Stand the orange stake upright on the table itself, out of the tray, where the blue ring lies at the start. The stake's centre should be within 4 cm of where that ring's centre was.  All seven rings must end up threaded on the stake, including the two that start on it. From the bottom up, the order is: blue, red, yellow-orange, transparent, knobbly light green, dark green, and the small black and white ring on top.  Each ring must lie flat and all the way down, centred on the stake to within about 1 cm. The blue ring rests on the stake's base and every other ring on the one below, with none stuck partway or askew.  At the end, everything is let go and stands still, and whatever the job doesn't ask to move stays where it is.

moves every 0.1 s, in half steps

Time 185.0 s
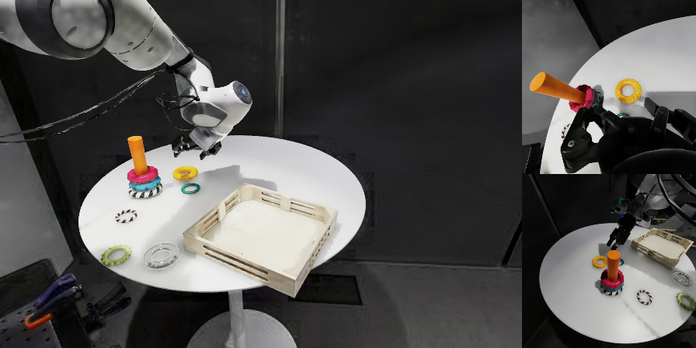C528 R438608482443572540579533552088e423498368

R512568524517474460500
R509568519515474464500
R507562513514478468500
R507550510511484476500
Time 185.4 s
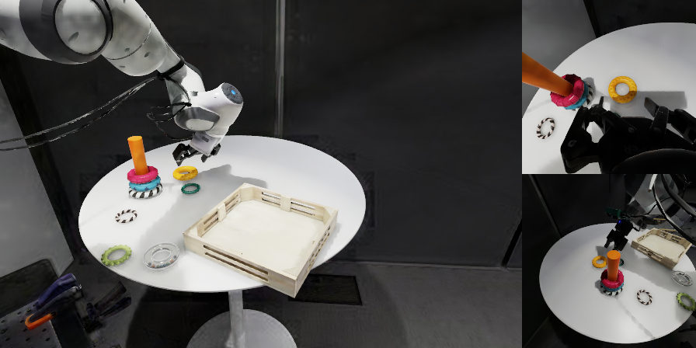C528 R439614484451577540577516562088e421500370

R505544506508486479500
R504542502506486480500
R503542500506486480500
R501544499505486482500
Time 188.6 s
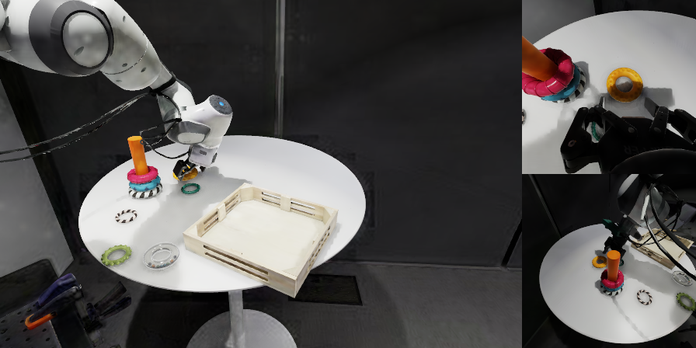C528 R437626485459582539570501571088e419505374

R494526517
R495520515
R494520517
R494518517
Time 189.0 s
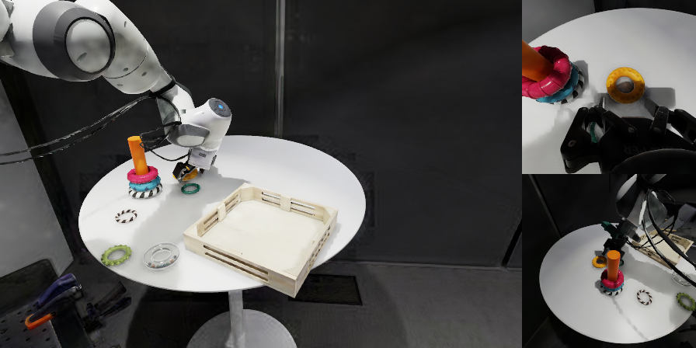C528 R437629485459582539570501571088e418507375

R495514515
R497512514
R498510513
R500508511
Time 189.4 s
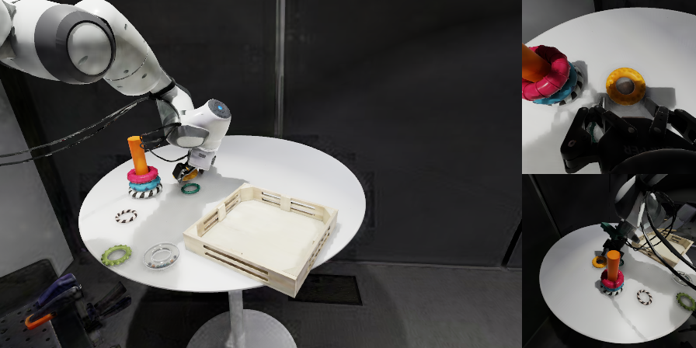C528 R436629486459582539570501572088e418508375

R498508510
R498508510
R498506507
R498504507
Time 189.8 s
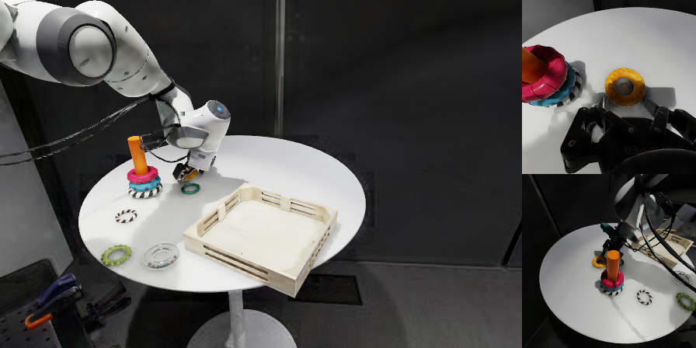C528 R436630487459582540570500571088e418508375

R500502503
hold
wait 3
R496500504
R491502508
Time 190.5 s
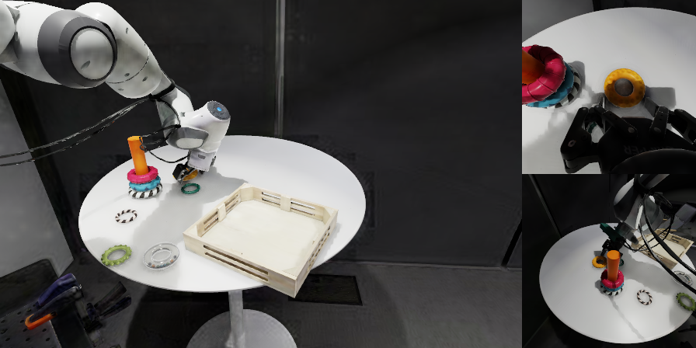C528 R436630488459582540570500571088e418509376

R487504512
R485506514
R487508512
R490508512
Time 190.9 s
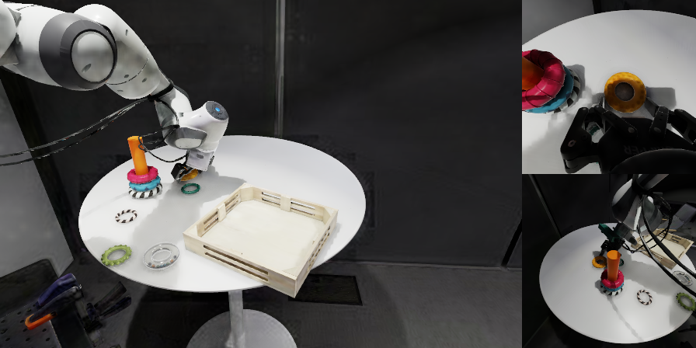C528 R434631489459582540570500571088e418510376

R493508510
R496506507
R497504506499500499493
R498502504499500499493
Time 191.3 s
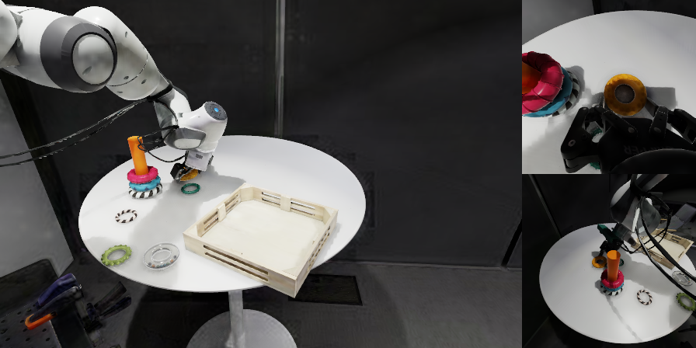C528 R433631490459582541570500571087e417511376

R499502501497500500460
R499502501497500500460
R497500500497500500460
hold
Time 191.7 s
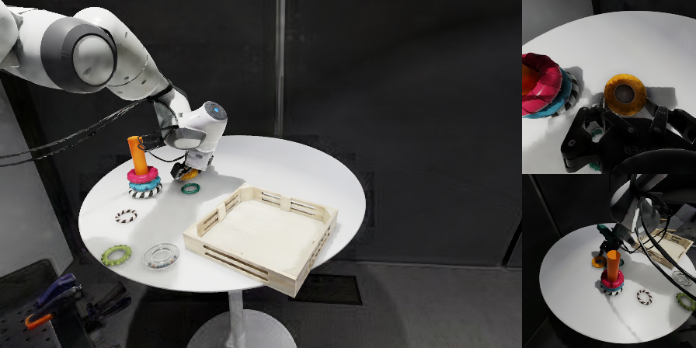C528 R433631491459582541571500571087e417511377

R497476497
R499452496
R492412486
R483378472
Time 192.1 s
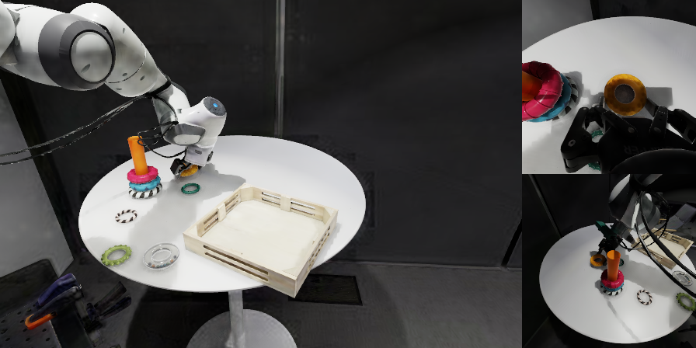C528 R433626493459581542571499570087e416508376

R469354455
R461342438494498500490
R456342426494498500490
R456346418492498500490
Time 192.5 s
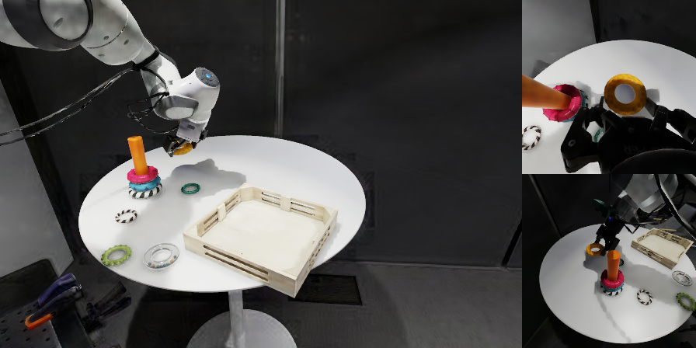C528 R429605492460581543571498570087e413494371

R455350413492496500490
R455354411492496500490
R454358409493498498490
R452362408493498498490
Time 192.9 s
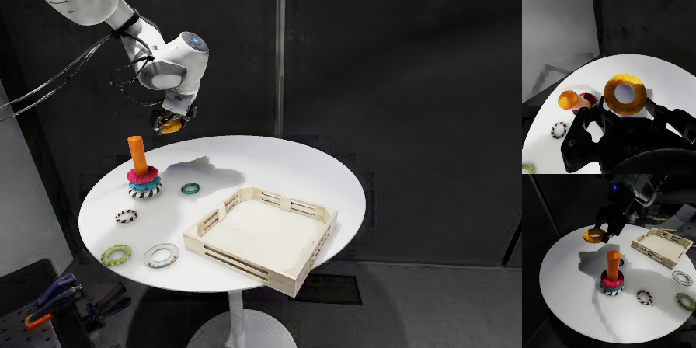C528 R424583487459580543571499570087e408478362

R441382396493498498490
R432402386493498498490
R432456386493498498490
R439498393493498498490
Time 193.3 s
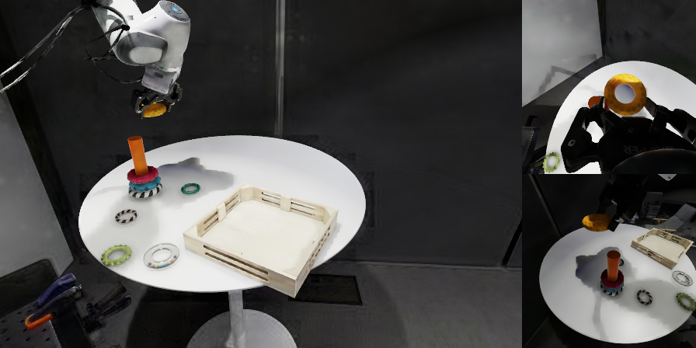C528 R415570478459581541570499571087e401467352

R449526408
R462536426
R471530442
R476520454
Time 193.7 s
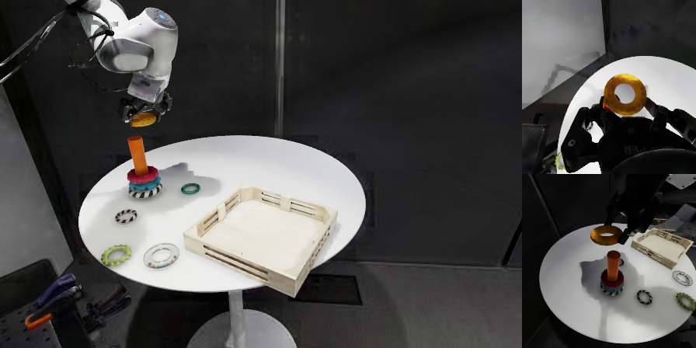C528 R410575470459583539571502571087e399465348

R480512458
R483508464
R484506465
R484506465
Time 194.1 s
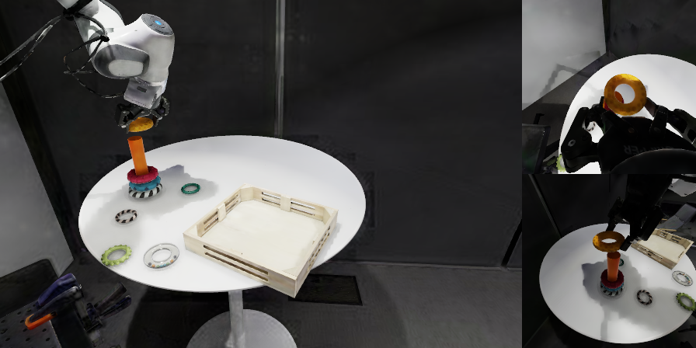C528 R408578468459583539571502570087e398464348

R484506465
R486504467
R488500470
R491496473
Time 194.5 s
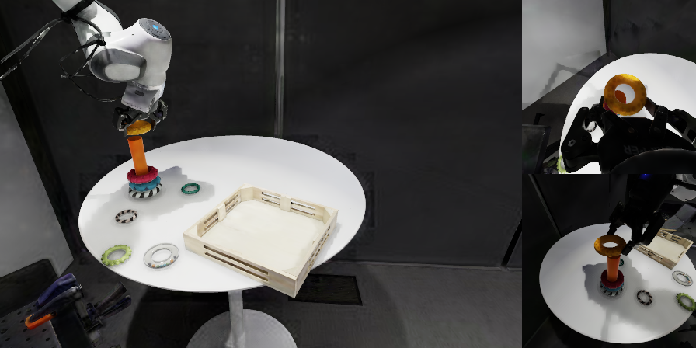C528 R407580467459583539571502570087e398464348

R492492474
R494492476
R495492477
R495494483
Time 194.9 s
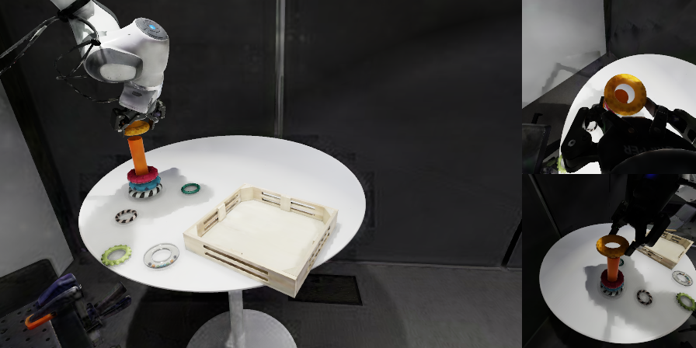C528 R406579465459582540570501571087e397463346

R499498490
R500500497
hold
R501504504
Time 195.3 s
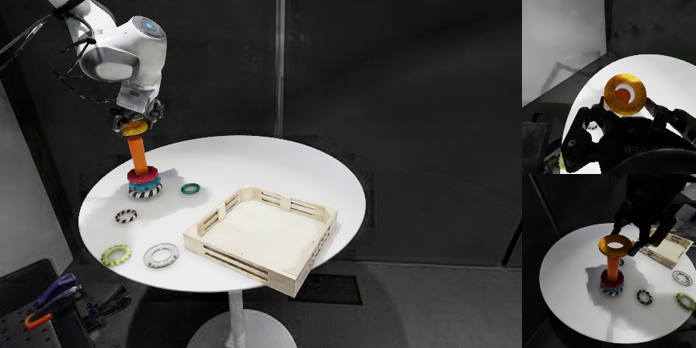C528 R406578463459582540570500571087e396462344

R503504506
R503504506
R503504506
R503504506
R503504506
R503504506
R503502506
R503502506
R503500506
R501500504
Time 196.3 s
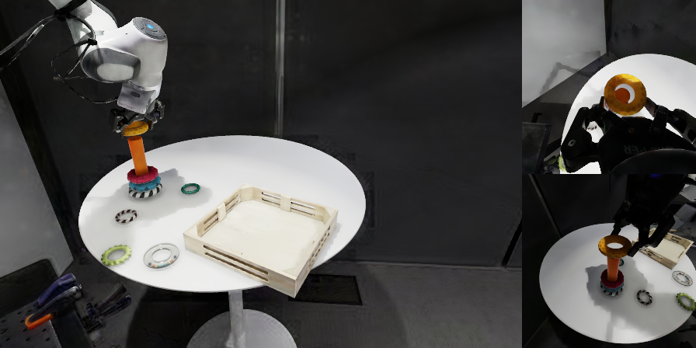C528 R406579464459582540570500571087e397462345

hold
hold
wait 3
R499512499
R500524497
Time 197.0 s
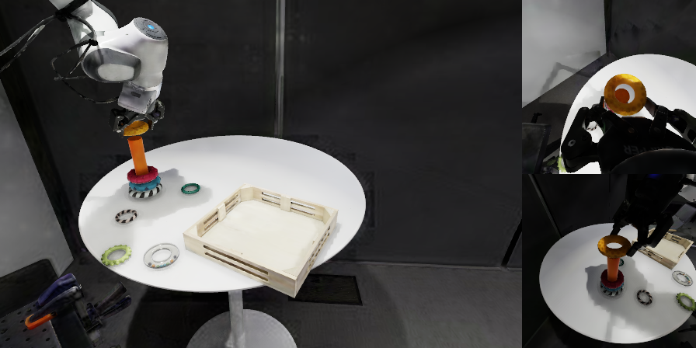C528 R406579464459582540570500571087e397463346

R500538497
R501546499
R501558499
R501566499
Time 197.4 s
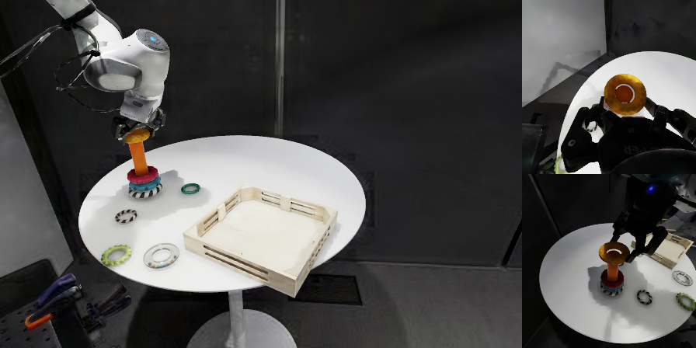C528 R406586464459582540570501571087e398465349

R500580500
R501592501
R503594503
R503588506
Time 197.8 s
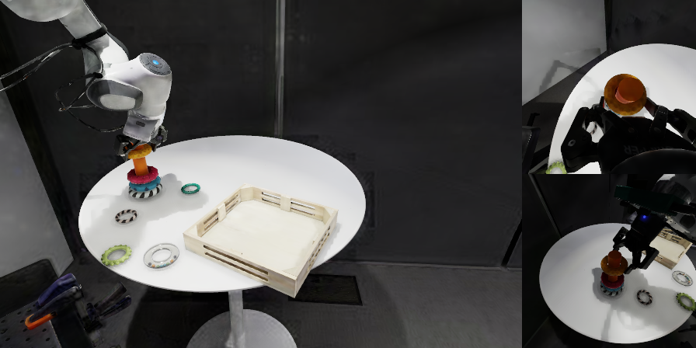C528 R406598463459582540570501571087e401469354

R503578506
R503564509
R503544509
R501532507
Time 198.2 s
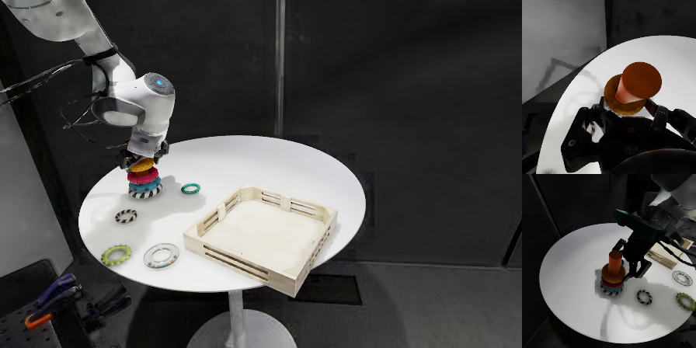C528 R406608463459582539570501571087e404474359

R503524506
R501516504
R503510503
R503506503
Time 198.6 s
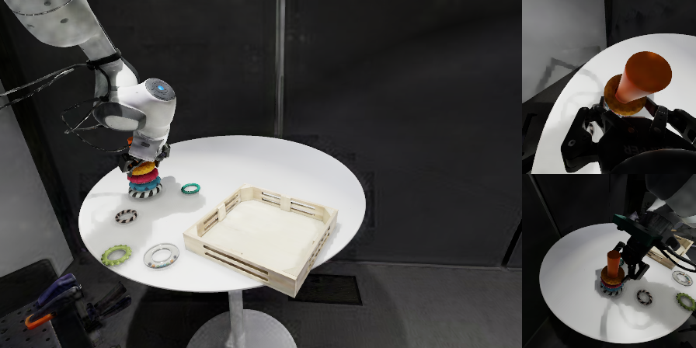C528 R406611463459582540570501571087e405476361

R503502503
R501502501501500499514
hold
hold
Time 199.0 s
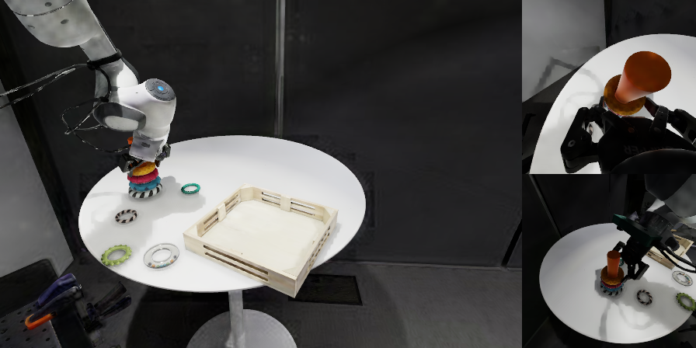C528 R406611464459582540570500571088e405476361

hold
R501508499
R501514499
R501518499
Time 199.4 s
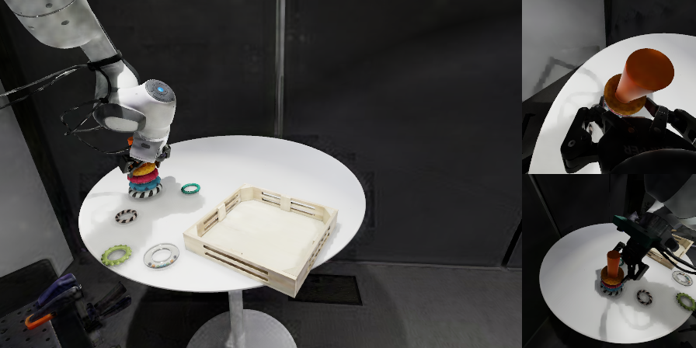C528 R406612464459582540570500571088e405477361

R500522500
R500522500
R500518503
R500510503
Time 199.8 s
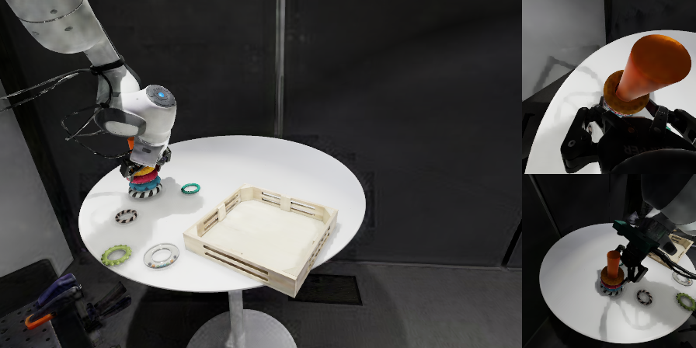C528 R406615463459582540570500571088e406478362

R500504503
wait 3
R507500493
R515500486
R524482473
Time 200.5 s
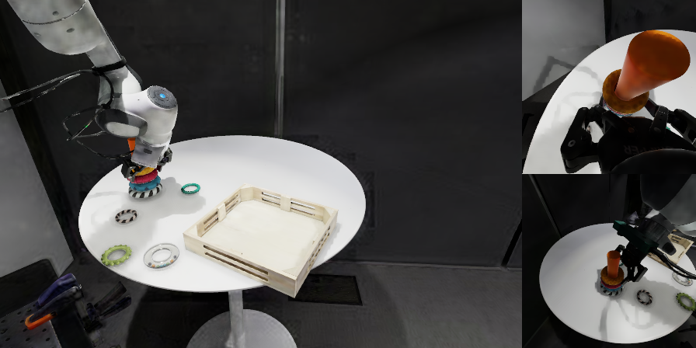C528 R407615463459582540570500571088e406478362

R530462459
R525464430499506501500
R519466403499512501500
R510474384497518503500
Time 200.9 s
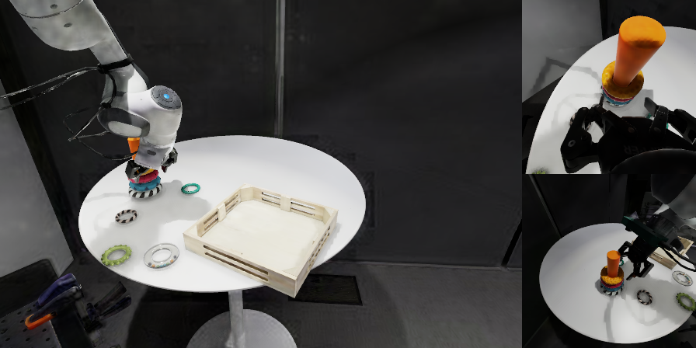C528 R413613458461581543574500567088e408475359

R507482376497520500500
R507490373497520500500
R506492374497520497500
R504490401497514497500
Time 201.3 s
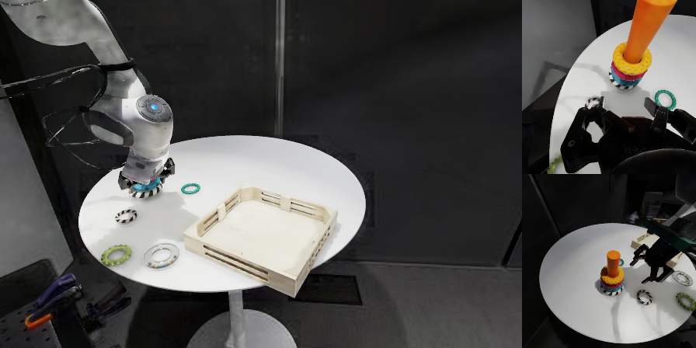C528 R415614443466581547581501559088e407470352

R506490404497514497500
R511490403499516499500
R516494394499520499500
R512492413499516499500
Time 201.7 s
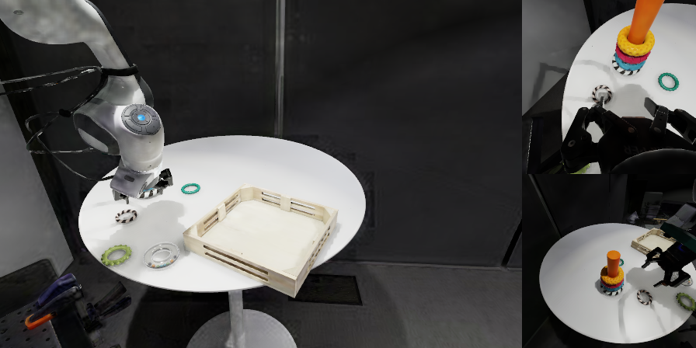C528 R417616431470582549586501551088e407467348

R516492411499516499500
R520490410500518497500
R525492400500520497500
R520490416500514497500
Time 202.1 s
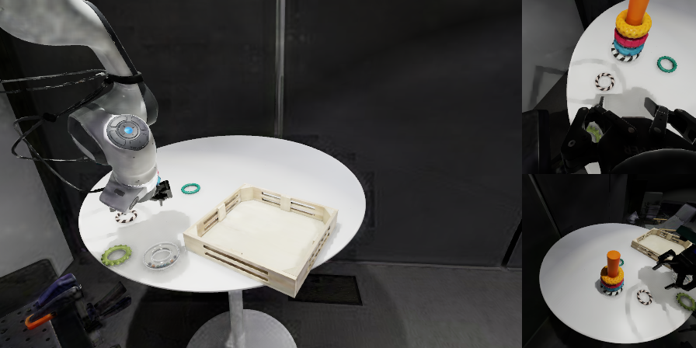C528 R420617420475582551590501543088e407465345

R524492415501516499500
R529492413501518499500
R533492406503520500500
R525490424503516500500
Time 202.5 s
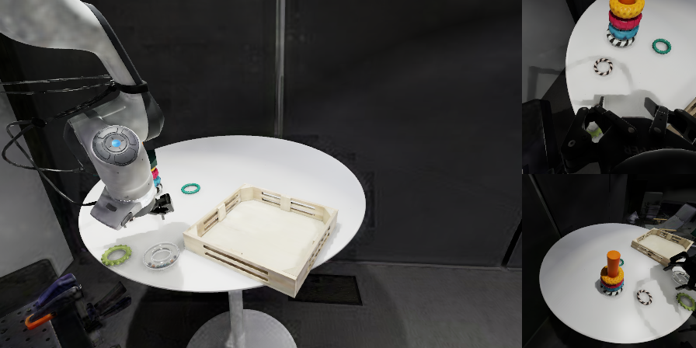C528 R425619408481583552594500534088e407463342

R528488425504516502500
R532488423504518502500
R538490415504520502500
R529488432506516500500
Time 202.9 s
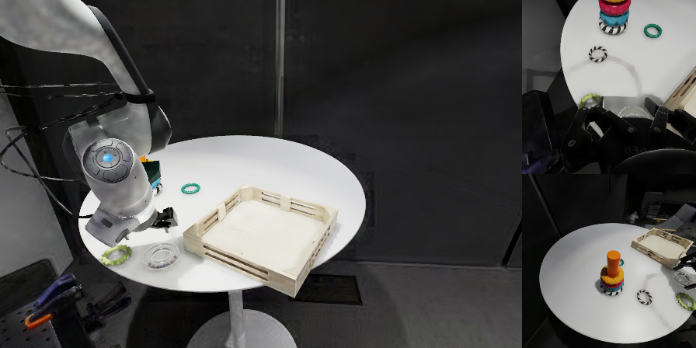C528 R430621398485584553597501526088e409462339

R529488432506516500500
R528488436506516500500
R529488437506516500500
R526488443506514500500
